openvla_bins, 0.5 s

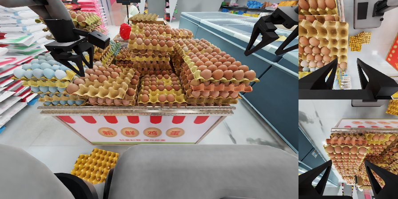R 343 -144 279, 3 43 90, -100 1 3, 89. L -221 -105 326, 1 68 73, -7 73 -68, 53. Base. Camera 487, -1 -69 -73

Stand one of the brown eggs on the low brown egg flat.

128 128 128 128 128 128 252 128 128 128 128 128 128 154 148 131 127
